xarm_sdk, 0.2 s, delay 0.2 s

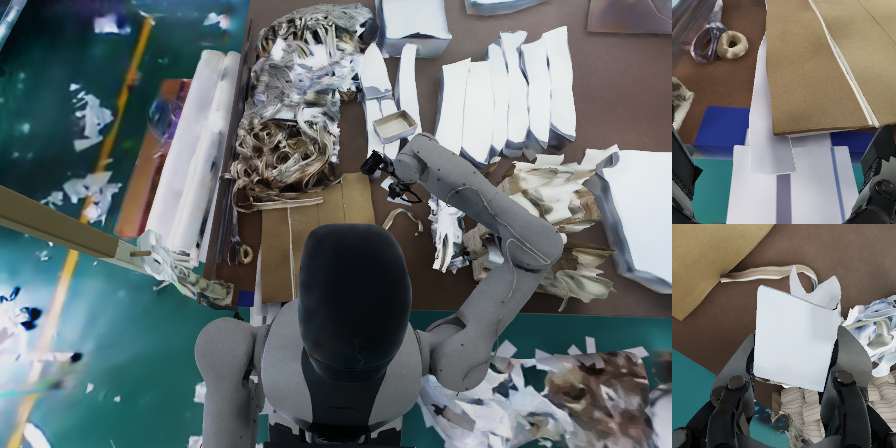R 463 -160 222, 7 5 -100, 82 -58 3, 43. L 99 264 71, 99 0 -17, 0 -100 1, 121. Camera 22 9 1166, 33 2 -94, 3 -100 -1
right.set_servo_cartesian([463.4, -160.0, 221.9, 178.1, -4.7, 54.8])
right.set_gripper_position(301)
left.set_servo_cartesian([99.0, 264.4, 71.0, 178.0, -80.3, 2.2])
left.set_gripper_position(850)

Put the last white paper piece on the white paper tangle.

right.set_servo_cartesian([467.2, -225.6, 224.9, 178.1, -3.4, 64.5])
right.set_gripper_position(0)
left.set_servo_cartesian([99.0, 264.4, 71.0, 177.9, -80.3, 2.3])
